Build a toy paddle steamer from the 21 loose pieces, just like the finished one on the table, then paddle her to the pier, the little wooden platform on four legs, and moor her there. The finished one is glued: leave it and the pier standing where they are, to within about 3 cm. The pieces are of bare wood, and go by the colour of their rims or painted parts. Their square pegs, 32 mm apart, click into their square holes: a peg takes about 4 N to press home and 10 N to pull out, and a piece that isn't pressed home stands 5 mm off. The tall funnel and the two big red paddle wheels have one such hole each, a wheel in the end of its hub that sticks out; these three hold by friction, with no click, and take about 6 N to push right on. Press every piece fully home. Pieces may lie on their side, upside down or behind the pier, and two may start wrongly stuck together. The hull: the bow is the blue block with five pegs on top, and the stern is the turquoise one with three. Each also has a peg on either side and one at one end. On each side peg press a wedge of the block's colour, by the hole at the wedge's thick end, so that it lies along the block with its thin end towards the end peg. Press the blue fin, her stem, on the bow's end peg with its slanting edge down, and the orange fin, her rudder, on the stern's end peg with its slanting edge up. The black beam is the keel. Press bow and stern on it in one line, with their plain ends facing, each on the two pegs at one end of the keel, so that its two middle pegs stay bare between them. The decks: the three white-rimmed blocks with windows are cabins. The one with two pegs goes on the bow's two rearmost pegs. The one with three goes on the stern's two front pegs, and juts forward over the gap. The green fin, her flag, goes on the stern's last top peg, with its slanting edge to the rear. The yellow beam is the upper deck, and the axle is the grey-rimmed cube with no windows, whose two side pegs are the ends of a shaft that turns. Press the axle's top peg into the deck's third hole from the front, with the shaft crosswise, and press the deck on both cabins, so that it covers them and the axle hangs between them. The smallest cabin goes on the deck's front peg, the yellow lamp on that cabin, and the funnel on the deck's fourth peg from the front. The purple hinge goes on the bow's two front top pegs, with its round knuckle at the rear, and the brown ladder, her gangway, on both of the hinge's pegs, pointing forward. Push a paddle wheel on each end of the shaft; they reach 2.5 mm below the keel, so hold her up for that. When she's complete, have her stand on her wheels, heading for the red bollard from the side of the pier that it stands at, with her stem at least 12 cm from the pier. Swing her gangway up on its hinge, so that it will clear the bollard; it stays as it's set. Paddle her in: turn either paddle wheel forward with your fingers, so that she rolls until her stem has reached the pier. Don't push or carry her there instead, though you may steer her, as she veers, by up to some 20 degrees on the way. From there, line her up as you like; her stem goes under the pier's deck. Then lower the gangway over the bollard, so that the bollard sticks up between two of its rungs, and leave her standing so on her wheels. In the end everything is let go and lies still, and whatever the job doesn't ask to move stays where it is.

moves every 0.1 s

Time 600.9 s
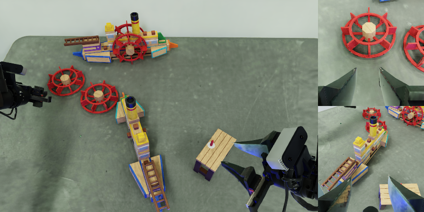C553 R538613301434552553563500578045 L412656375518571568597499475028

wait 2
L502508507
L504515514
L506520517
L505519518
L503516517
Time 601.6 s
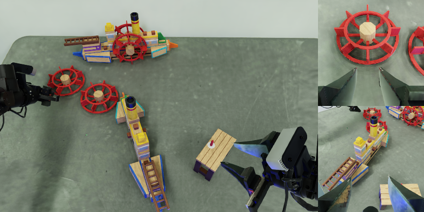C553 R538613301433552553562500578045 L414664381518571568597499475028

L503514516
L503512514
L503511512
L501508507
L501507506
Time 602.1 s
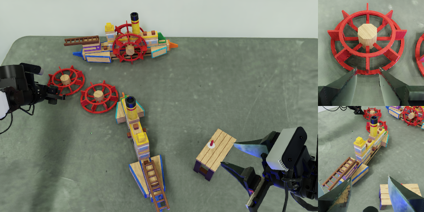C553 R538613301433552553562500578045 L416669387518571568597499475028

L501506506
L501506505
L501506504
L501505505
L501505504
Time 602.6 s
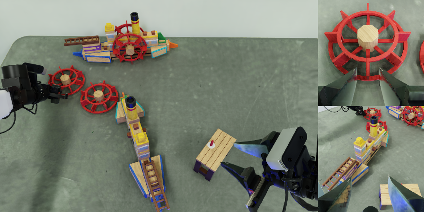C553 R538613301433552553562500578045 L416672389518571568597499475028

L501505504
L501506504
L500504503
L500503501
hold
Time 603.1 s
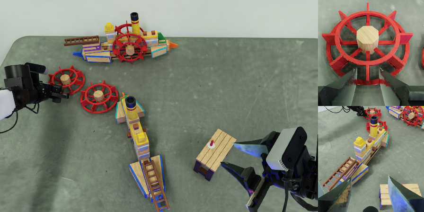C553 R538613301433552553562500578045 L416673391518571568597499475028

hold
hold
L500501499499500500472
L500501499499500500472
L500501499500500500485
hold
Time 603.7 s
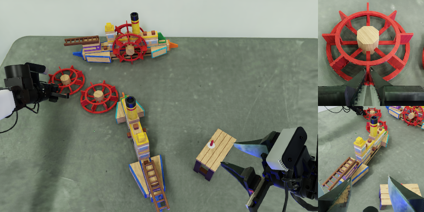C553 R538613301433552553562500578045 L416673391518571568597499475003

hold
hold
hold
hold
hold
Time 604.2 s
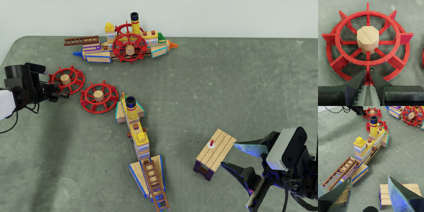C553 R538613301433552553562500578045 L416673391518571569597499475003

hold
R498492505496502501511 L500488500
R496485509491503503511 L500475500
R493478515486506504506 L508460500500501503498
R491476517481507505500 L516448503504502505498
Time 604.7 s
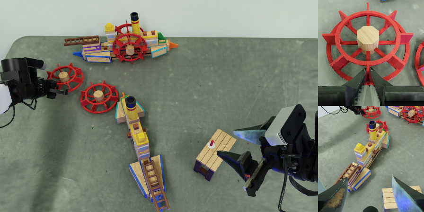C553 R536606306433556550565511575056 L418665390517572567597500475003

R490477520479508506500 L525451501505503507498
R489481520479508506500 L528458499505503508498
R488484521479509505500 L527465497505503509498
R488486522479509505500 L526466496506503509498
R493494513486506503500 L515476498505502506498
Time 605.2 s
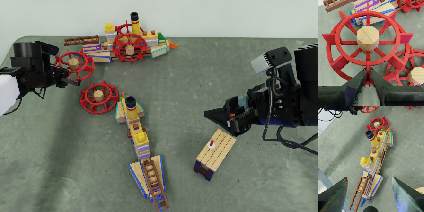C553 R530597317434564540572538558056 L431649388513570570595513470003

R493497513485506503500 L515478497505502505498
R490493518483507503500 L519475494505502506498
R487495524480509503500 L525468492507502508498
R487500523479510503500 L527466492508503508498
R487503522479510503500 L523469491507502507498
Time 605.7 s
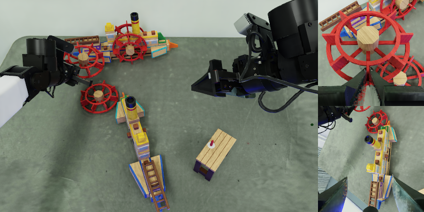C553 R526594326435569532575553539056 L441641384509567574592522468003

R487506522479510503500 L522470490507502507498
R487510520479510502500 L524470488508502507498
R488512518480510501500 L525471487508502507498
R490513515482509501500 L525471487509502507498
R491514512484508500500 L524471487510501507498
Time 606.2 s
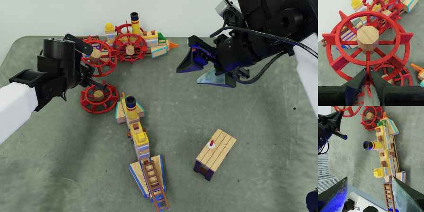C553 R519597338436574520577564508056 L454630376505561579587536467003

R492514510487506500500 L525472486511501506498
R493514508488506500500 L525473485511501506498
R495513508490505500500 L526475485511501505498
R495512507491504499500 L527476485511501505498
R495511505492503499500 L528479484512501505498
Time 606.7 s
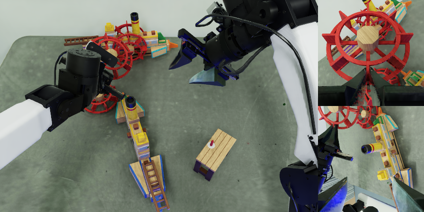C553 R516602342437576515576564493056 L468623368503551586581549469003

R496511504493503499500 L528481483512501504498
R496510503496502499500 L528484483512500503498
R495508504 L528486483512500503498
R497506504 L527489482512499502498
R500505503 L526491481512499501498
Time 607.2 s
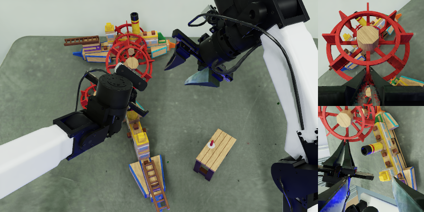C553 R514604343437577513576564489056 L482622358502539592576559474003

R501505502 L524492481511499500498
R501505502 L522493481510499499498
R501505502 L518494482509499499498
R501504502 L516495483508499499498
R501503501 L512495484508498499498
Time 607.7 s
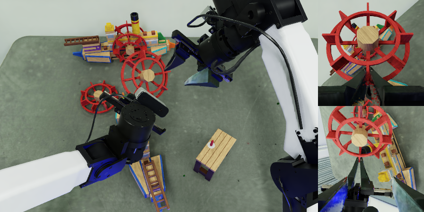C553 R514605344438577513576564489056 L492623348502528596575563480003

L511495485507498498498
L508495487506498498498
L507494489505499498498
L504494494504499498498
L503494494503499498498
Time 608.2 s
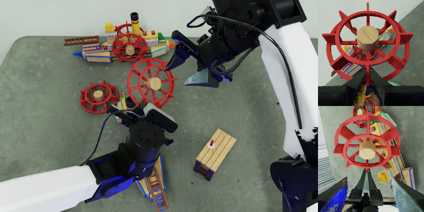C553 R514605344438577513576563489056 L496624342502523597575564484003

L503495493503499498498
L503495494503499498498
L502494495503499498498
L502494495503499498498
L502494495503499498498
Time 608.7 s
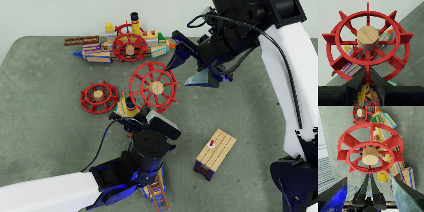C553 R514605344438577513577563488056 L497624340502521598575564485003

L502494496503499498498
L502495495503499498498
L502495496502499498498
L500494499
L499494500
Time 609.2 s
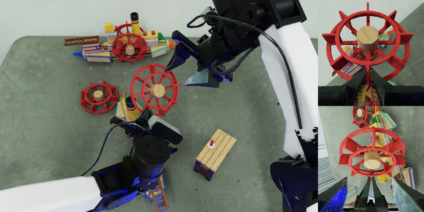C553 R514605344438577513577563488056 L498625338502520598575564486003

L499494501
L499494501
L499494501
L500494501
L500495500
L500497500
hold
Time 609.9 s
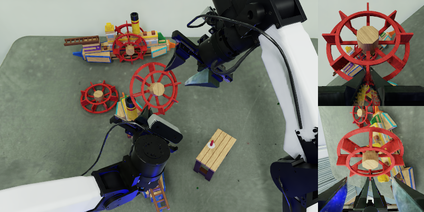C553 R514605344438577513577563489056 L498624338501519598576564487003

hold
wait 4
R493508501
R487517503
R483518505
R483515506
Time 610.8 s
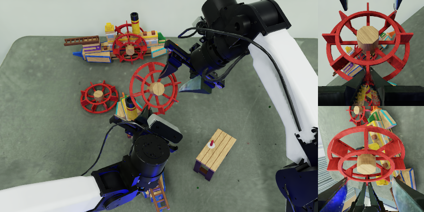C553 R510612344439578511577562488056 L498623338501519598576563487003

R486511506
R487510505
R491505503
R492504503
R492505503
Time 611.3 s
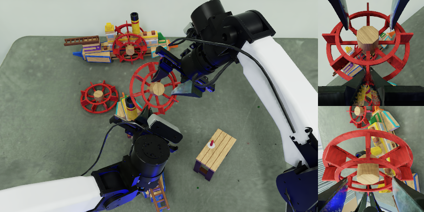C553 R506616345438578512577563489056 L498623338501519598576563487003

R493505502
R494504502
R494504502
R494503502
R493504502
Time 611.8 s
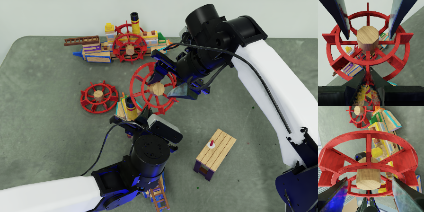C553 R504618346438578512577563489056 L498623338501519598576563487003

R493505502
R495504502
R498502502
R499501502
R500501503
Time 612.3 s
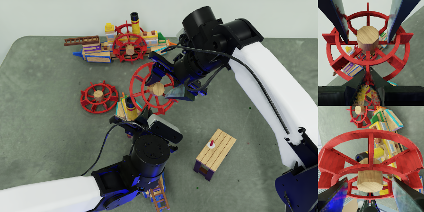C553 R503619346438577512576564489056 L498623338501519598576563487003

R499501502
R499501502
R500501502
R500501502
R500501502
R500501502
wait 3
R500501502500501499460
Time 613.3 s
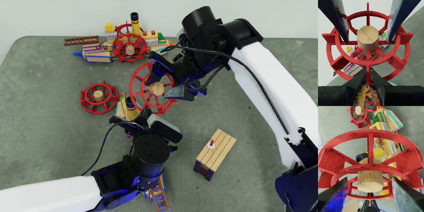C553 R502619346438577512576564489056 L497623338501519598576563487003

R501501502500501499460
R499499498499499501460
R500499498499499501469
R500499498499499501469
R500499498499499500469
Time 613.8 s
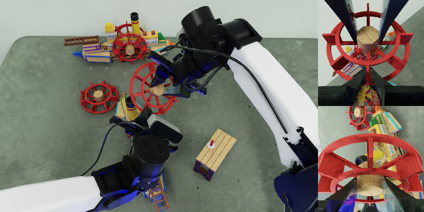C553 R502620347439578513577563488031 L498623338502519598577563487003

R500499498
hold
hold
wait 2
L499500500500500501514
L499500500500500501513
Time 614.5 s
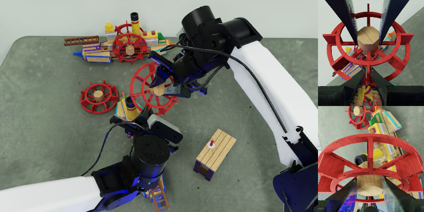C553 R503620346439578512577562488031 L498623338502518598577563487010

L499501501500499501510
R499499501
R499499501
R499499501
R499499501
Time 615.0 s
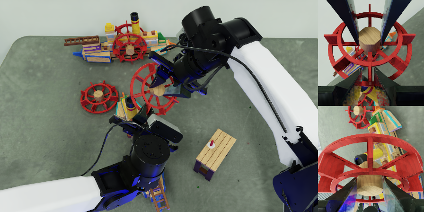C553 R503620346438578512577563488031 L498623338501518598577563488015

R500503501503496500490 L501500493
R501506501505491499490 L501498485
R502510501507485499490 L501496475499501500500
R503512501508482499490 L498495470
R506515502510481498490 L493497480495506502500
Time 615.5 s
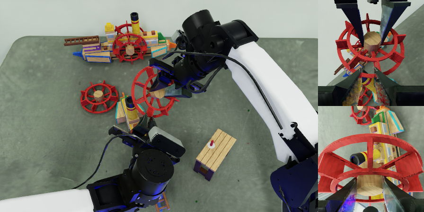C553 R503623347437578508578562508031 L498621329504519598575564485015

R505514501510480499490 L491500492491511504500
R504513500510479500490 L491504501488514505518
R504515499510479500490 L491508503487515505518
R504513499510479501490 L491509502486516504510
R503513499510479501490 L491508500487517503500
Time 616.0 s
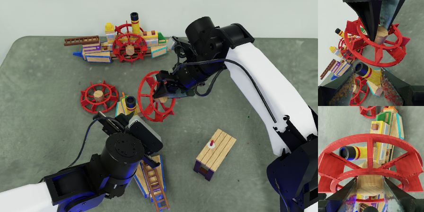C553 R505629347436577501571558539031 L493622330519535592567563462032

R504514499510479502490 L491509498487517502500
R504512499510479503490 L491510496487517501500
R504510499510479504490 L492514494486517500500
R503512498510479504490 L493516493486517499500
R503510498511479505490 L494519493486517498500
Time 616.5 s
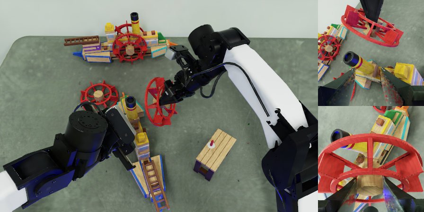C553 R507635348435576493552551568031 L487627330538553576555553435033

R503509498511480506490 L494520494486517496500
R504511498510480506490 L494524495486516494500
R503512497510480506490 L495525496486516492500
R503511497510481507490 L494528499487515491500
R503509497511481508490 L493528501488514489500
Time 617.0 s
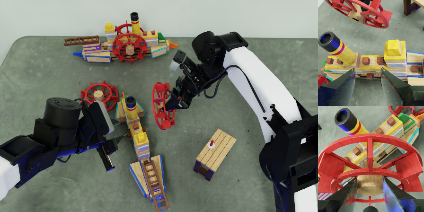C553 R509640349432572486522538590031 L481640330559563550542529414033

R503510497511481508490 L491526503490512487500
R503511497510482508490 L490523504492511486500
R503511497510482509490 L490519503494509486500
R503511496510482509490 L490516501496508486500
R502511496511483510490 L490512500497507485500
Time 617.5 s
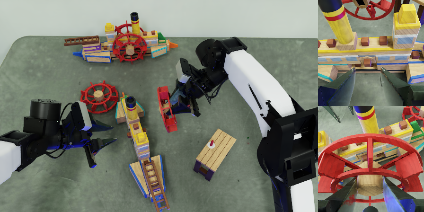C553 R510645349429568481495521598031 L475650333574557536536511408033

R501511495511483510490 L490510500498506486500
R500511497511484511490 L491508499499505486500
R499512497511485511490 L492507498499505487500
R496511495507490508490 L497506498499505489500
R493510494503494505490 L501506499500504490500
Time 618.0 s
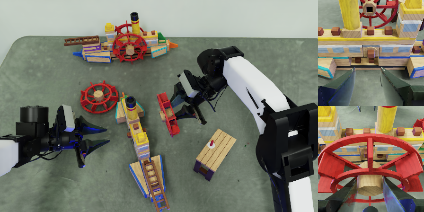C553 R511652349426563477470500595031 L470656335586542530533501406033

R491507494500497503490 L506505499500503493500
R491504494498499503490 L508503499500502496500
R494502495497500502490 L508500499
R495502495497500502490 L508501498
R494502494497500501490 L508503498
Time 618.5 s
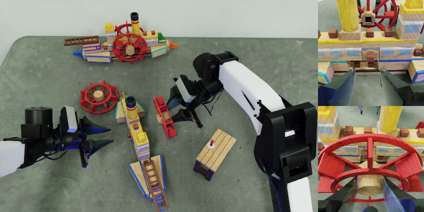C553 R508655348425562476468497595031 L472657336588538529531501405033

R495501494497500501490 L506503498
R496499495497501501490 L505503498
R499498496497501501490 L506503498
R499497496497501501490 L504503498
R499496496497500501490 L502502498
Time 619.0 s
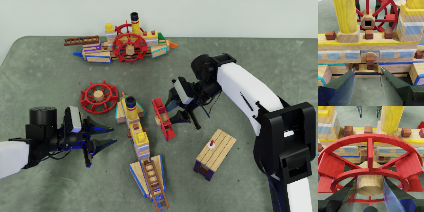C553 R507656347425562476468497595031 L474657336588537529531501405033

R499497496497500501490 L501502497
R499497497 L501502497
R499498498 L501502497
L501502497
L501501498
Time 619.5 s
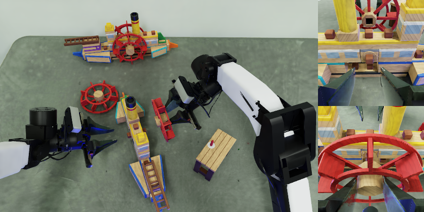C553 R507655347425561475468499595031 L474658336588538529531501405033

L501500498
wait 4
L505502501499500499500
L509504503
L510505504499500500500
L509505506
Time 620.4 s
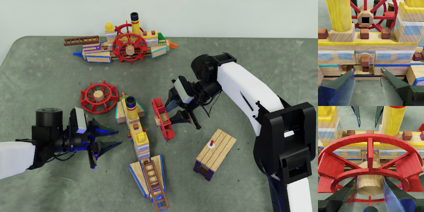C553 R507654347425561475468499595031 L478659336589537527530497405033

L509504508
L508503508
L506501507
L505501506
L505502507
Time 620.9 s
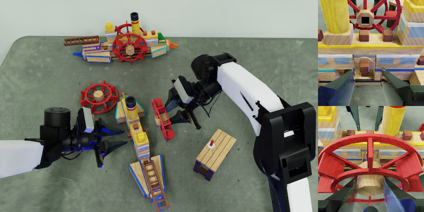C553 R507654347425561475468499595031 L482661337589538526530497405033

L505502506
L505501506
L505501507
L503501506
L500500505
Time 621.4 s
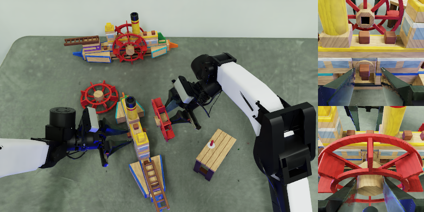C553 R507654347425561475468499595031 L484662338589538527530497405033

L499499504
L499500504
L499500504
L499500504
L499499503
hold
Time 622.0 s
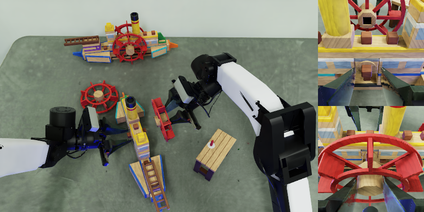C553 R507654347425561475468499595031 L484662338588538528531498405033

hold
hold
hold
L500500500500500499467
L500500500500500499467
L500500499499500500481
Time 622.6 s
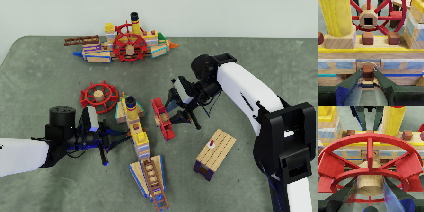C553 R507654347425561475468499595031 L484662339588537528531498405013

L500500499499500500488
L500501499499500500488
L500501499499500500488
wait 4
R498503499 L499500499501500497490
R496505499 L497500498502500495490
R495507498 L497499498503501493490
R495507498499500500490 L497499497502501492490
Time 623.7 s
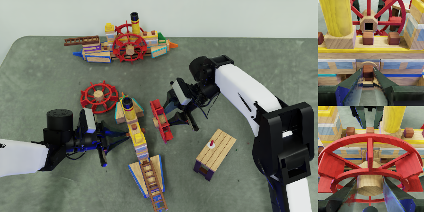C553 R506656346425561474468500595031 L483662339590532529531498405013

R495507499 L497498497502501492490
R495507499 L497498497503501492490
R494507498 L499498498503501495490
R494507498499501499490 L500497499502501497490
R494506499 L501497499
